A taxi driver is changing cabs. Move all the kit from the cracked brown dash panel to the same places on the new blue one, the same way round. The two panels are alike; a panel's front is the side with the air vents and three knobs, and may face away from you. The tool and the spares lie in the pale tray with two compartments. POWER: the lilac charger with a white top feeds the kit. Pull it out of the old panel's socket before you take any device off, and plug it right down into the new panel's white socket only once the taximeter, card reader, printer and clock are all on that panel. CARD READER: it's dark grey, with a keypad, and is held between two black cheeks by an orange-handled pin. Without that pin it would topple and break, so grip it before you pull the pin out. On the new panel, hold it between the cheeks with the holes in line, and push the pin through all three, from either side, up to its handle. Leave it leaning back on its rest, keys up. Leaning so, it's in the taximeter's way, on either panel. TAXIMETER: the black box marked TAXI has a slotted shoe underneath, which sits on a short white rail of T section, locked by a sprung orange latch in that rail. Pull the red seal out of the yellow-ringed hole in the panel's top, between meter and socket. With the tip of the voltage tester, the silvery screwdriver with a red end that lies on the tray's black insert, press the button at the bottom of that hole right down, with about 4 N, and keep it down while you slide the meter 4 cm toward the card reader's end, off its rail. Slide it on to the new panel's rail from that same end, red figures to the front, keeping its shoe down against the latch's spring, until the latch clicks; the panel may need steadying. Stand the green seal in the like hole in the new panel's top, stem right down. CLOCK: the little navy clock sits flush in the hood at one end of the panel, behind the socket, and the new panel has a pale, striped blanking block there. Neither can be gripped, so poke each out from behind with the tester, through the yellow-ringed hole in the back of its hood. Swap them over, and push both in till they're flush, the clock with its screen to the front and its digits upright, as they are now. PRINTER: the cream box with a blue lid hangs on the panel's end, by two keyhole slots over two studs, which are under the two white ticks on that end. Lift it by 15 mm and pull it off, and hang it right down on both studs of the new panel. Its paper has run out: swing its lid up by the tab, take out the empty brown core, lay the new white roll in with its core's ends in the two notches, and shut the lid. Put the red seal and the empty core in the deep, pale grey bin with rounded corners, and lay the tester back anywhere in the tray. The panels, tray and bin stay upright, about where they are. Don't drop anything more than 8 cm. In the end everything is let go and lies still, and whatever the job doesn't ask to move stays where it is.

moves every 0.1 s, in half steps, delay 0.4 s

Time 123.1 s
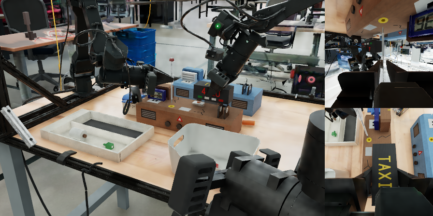C523 R536580466458587525550500586046 L506568468595518526474498596011

L470484443502528512490
L436470398505552519490
L402460377507568525490
L381460384510572526490
L385464411510562522490
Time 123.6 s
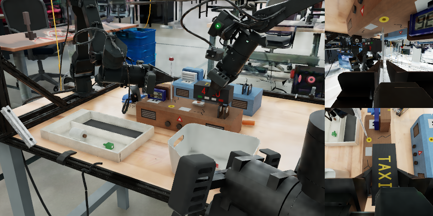C523 R536580466458587525550500586046 L505567466595519523477498597011

L420476447508542514490
L467488480503518507490
L492498497
hold
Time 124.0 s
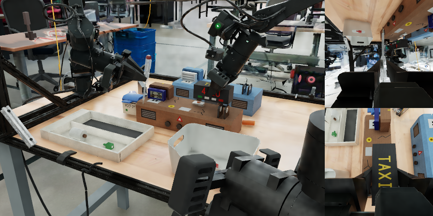C523 R536580466458587525550500586046 L485560443591536481523493597011

hold
hold
L502504499501500502490
L501520497507504508490
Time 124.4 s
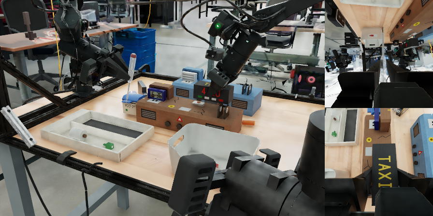C523 R536580466458587525550500586046 L478558439586541471535492593011

L499542498517508517490
L498564501525512527490
L492580507529516536490
L483590517532516546490
L473596530533514554490
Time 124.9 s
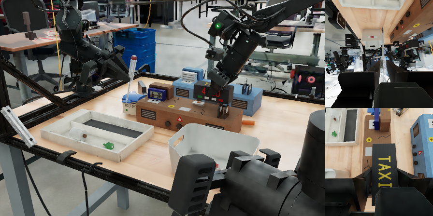C523 R536580466458587525550500586046 L478561439584545471537490592011

L464590541533510560490
L453584552533504565490
L443570558532500567490
L439552559529496566490
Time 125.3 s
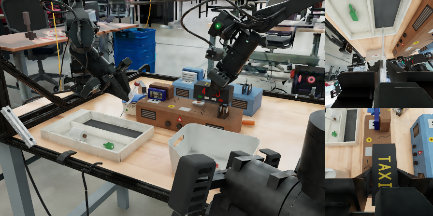C523 R536580466458587525550500586046 L476577441566571475550484585011

L436536556526492563490
L442520550521490554490
L449508541515488546490
L461502527512490536490
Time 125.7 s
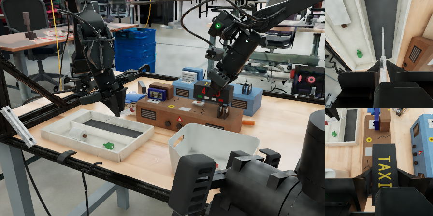C523 R536580466458587525551500586046 L467592452527596493557490582011

L476500516508494522490
L489500506504498509490
hold
hold
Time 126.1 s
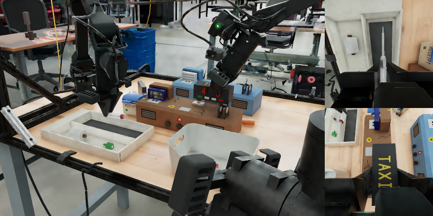C523 R536580466457587525551500586046 L456595461492599507553498585011

hold
hold
L500512500
L500524500
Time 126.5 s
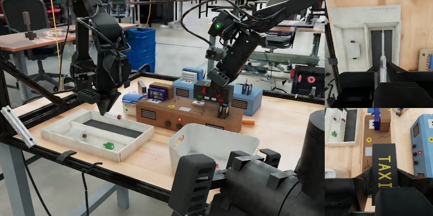C523 R536580466457587525551500586046 L454595463485598509551500586011

L500530500
L500530500501498502490
L498530501
L498530501
L500526500
L500518500
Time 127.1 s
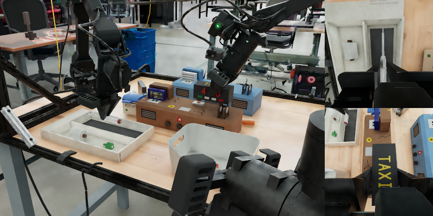C523 R536580466457587525551500586046 L454600463484598509551500586011

L498510501
L500506500
L500508500
L500506500502500499517
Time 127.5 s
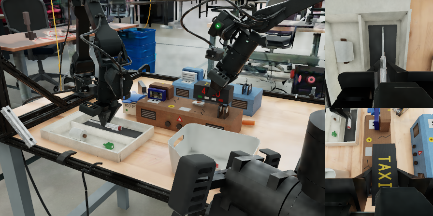C523 R536580466457587525551500586046 L454605463484598509550500586011

L501502502502500499517
L502500499500500500514
hold
hold
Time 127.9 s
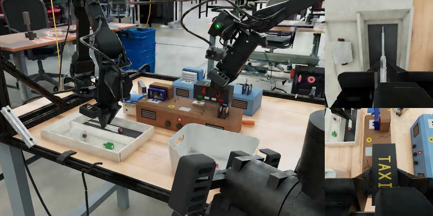C523 R536580466457587525551500586046 L454606463484598509551500586012

hold
hold
L502488499
L502476499
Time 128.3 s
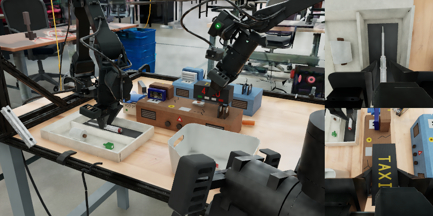C523 R536580466457587525551500586046 L454607463484598510550500586027

L504470499
L504482499
L504482499500500500540
L504476499500500500540
L503470497500500500540
L504474499500500500521
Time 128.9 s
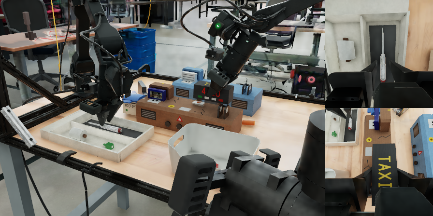C523 R536580466457587525551500586046 L455603462484598510550500587027

L502474499500500500509
L500470500
L500468500
L501470502
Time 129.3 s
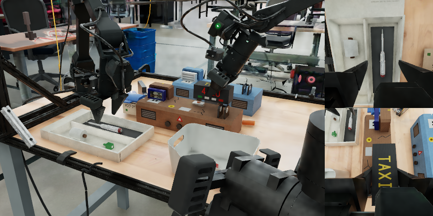C523 R536580466458587525551500586046 L456598462484598509550500587074

L500474500
L501474502
L500472500
L498470501
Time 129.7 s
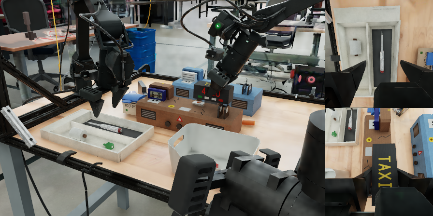C523 R536580466458587525551500586046 L456592462484598509550500587079

L498468501
L500474500
L501486502
L501496502
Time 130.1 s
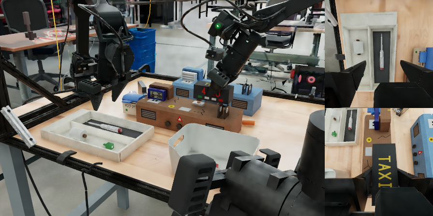C523 R536580466458587525551500586046 L456587462484598509550500587079

hold
hold
hold
R504498509
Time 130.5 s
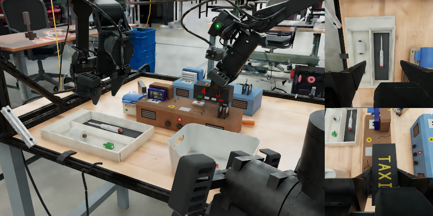C523 R536580466458587525551500586046 L456583462484598509550500587079

R512492538
R526482576499502498490
R543474603499502496490
R562468618
R572466616500502500490
R572470601
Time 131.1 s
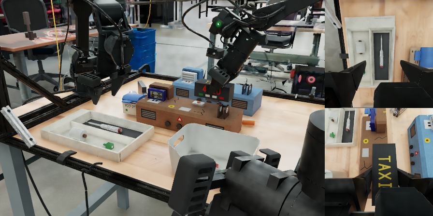C523 R538579471458587525551500586046 L456583462484598509550500587079

R565476580
R544484548500500500490
R518494519
hold
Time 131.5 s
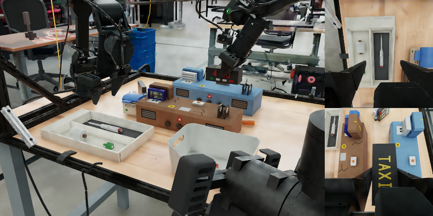C523 R550573494459588526553500585046 L456583462484598509550500587079

hold
hold
hold
R515518529503502501490
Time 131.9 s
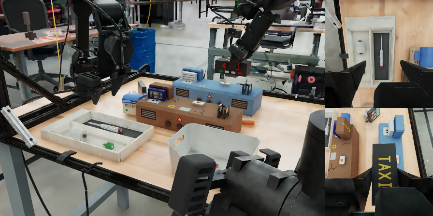C523 R558570502459588526553500585046 L456583462484598509550500587079

R548556576503504503490
R563566587
R539538545
R507508508
R497500499
R500500500
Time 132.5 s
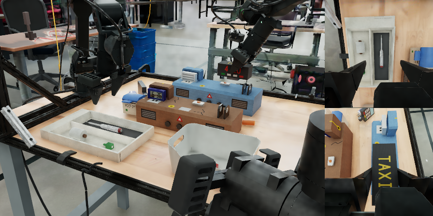C523 R564577511458587528555500584046 L456583462484598509550500587079

hold
hold
hold
hold
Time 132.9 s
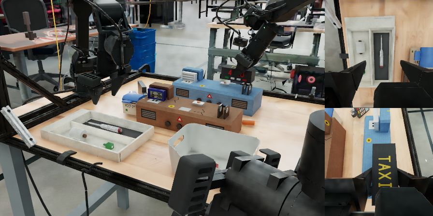C523 R566580514458587528554500584046 L456583462484598509550500587079

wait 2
R496516500
R496528501
R498528501
R498516501
R498510501
R500510500
R502510499
R502506499
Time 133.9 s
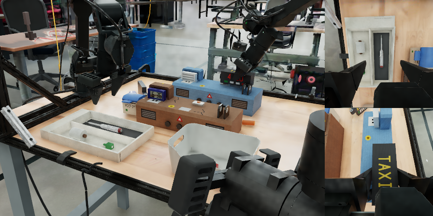C523 R566584514458586527554500584046 L456583462484598509550500587079

R502504499
R502504499
R501504497
R498504501
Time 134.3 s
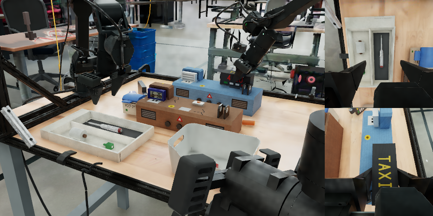C523 R566585515458586528554499584046 L456583462484598509550500587079

R494504502
R493502503
R491502505
R491502505
R493502505
R493502503
R493502505
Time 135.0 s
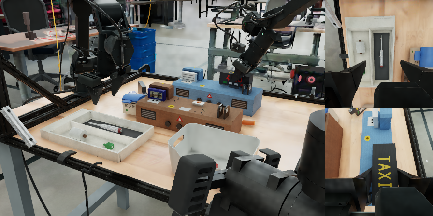C523 R565585515458586528555499584046 L456583462484598509550500587079

R491502504
R493502505
R494502502
R498502501
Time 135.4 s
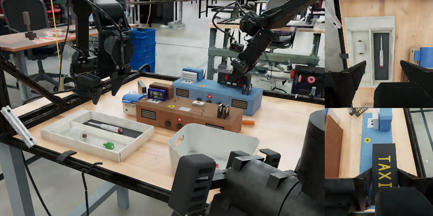C523 R563585516458586528554500584046 L456583462484598509550500587079

hold
hold
hold
hold
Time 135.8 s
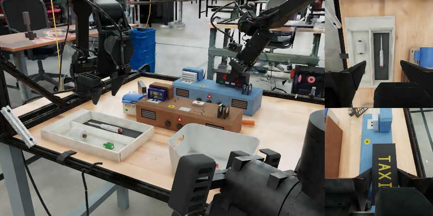C523 R562585517458586528555499584046 L456583462484598509550500587079

hold
R495500504
R489500506
R488502507
R488502509
R488502507
R488502507
R489502506
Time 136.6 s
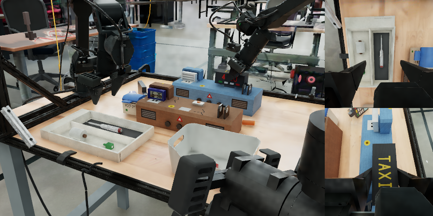C523 R561585518458586528554499584046 L456583462484598509550500587079

R489502506
R491502505
R494500507
R491502505
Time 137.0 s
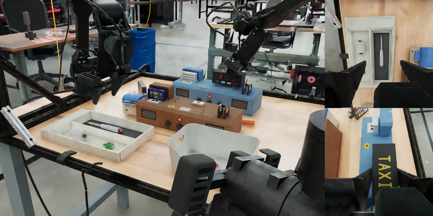C523 R559585519458586528554499584046 L456583462484598509550500587079

R491502504
R496502501
hold
hold
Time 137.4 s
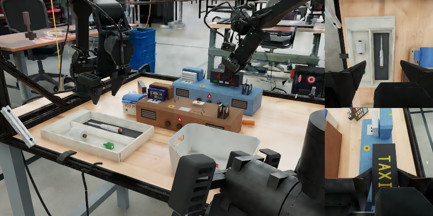C523 R557585520458586528554499584046 L456583462484598509550500587079

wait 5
R498500501501500502521
R498502501501500502521
R500504500500500500519
hold
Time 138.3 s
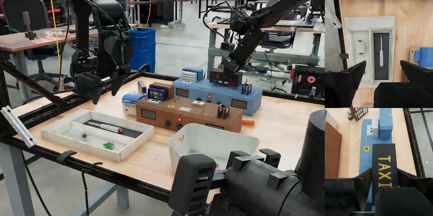C523 R557585521458586528555499584046 L456583462484598509550500587079

R498496501
hold
hold
R509484495
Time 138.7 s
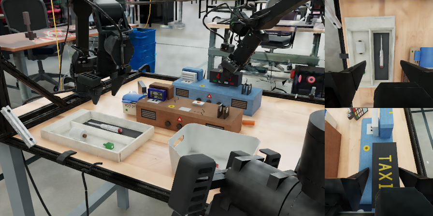C523 R557586521458586528555500584066 L456583462484598509550500587079

R515468490
R522458485500498500514
R522456485500498500514
R513444489500498500509
R505434496
R501430497
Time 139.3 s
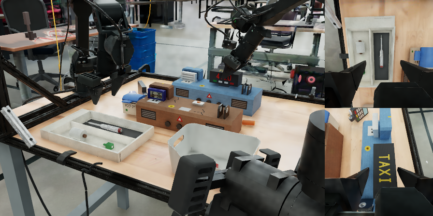C523 R558582519458586528555500584068 L456583462484598509550500587079

R501432497
R499460498
R500486500
hold
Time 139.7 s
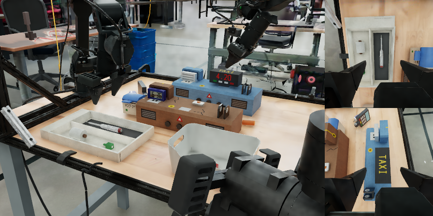C523 R561570518458586528554500584079 L456583462484598509550500587079

hold
hold
R499504492
R498508473499500498500
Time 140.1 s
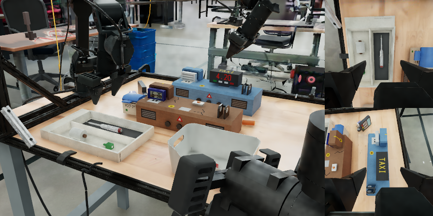C523 R561563518458586528554500584079 L456583462484598509550500587079

R498520445496498495500
R500528421495496493500
R508540403493496492500
R515548392493494492500
R521556385495494491500
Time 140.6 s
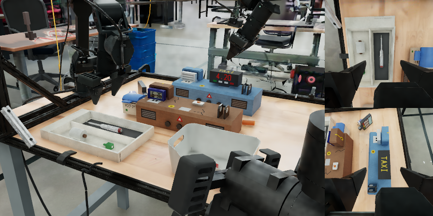C523 R561564514458587527554500584079 L456583462484598509550500587079

R529562384495494491500
R534564393496494491500
R539562404496494491500
R537554422497496493500
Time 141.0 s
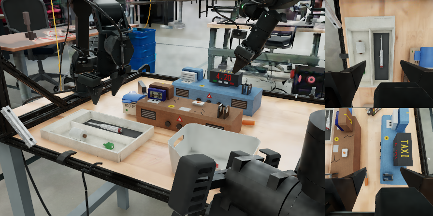C523 R563572494462590521550501586079 L456583462484598509550500587079

R529544442498498494500
R519526465
R508510486
hold
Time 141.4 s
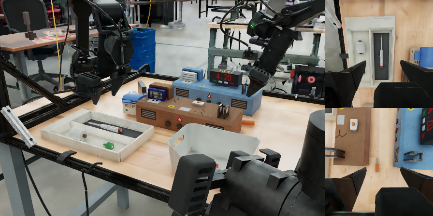C523 R569584473467593517546500589079 L456583462484598509550500587079

hold
hold
hold
R494530502499500498460
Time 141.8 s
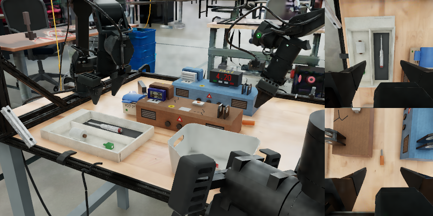C523 R572588467469593517546500589079 L456583462484598509550500587079

R489560506499500498460
R489564506500500500465
R488550507500500500484
R488542507500500500494
R488540507
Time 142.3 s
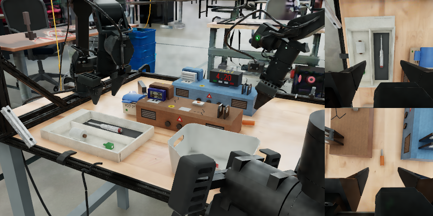C523 R572592467469594516546500589057 L456583462484598509550500587079

R488540507
R491526505
R496514501
R498508501
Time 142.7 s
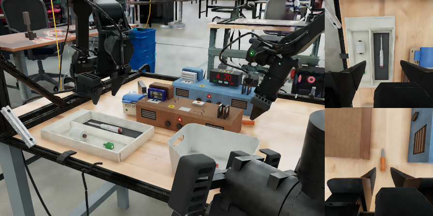C523 R569602468469594516546500589032 L456583462484598509550500587079

R498506501
R500504500500500500469
R500502500500500500468
R500500500500500500482
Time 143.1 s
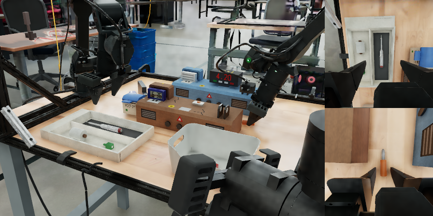C523 R568607469469594516546500589032 L456583462484598509550500587079

R500500500500500500487
R500500500500500500487
R500500500500500500487
R500458500
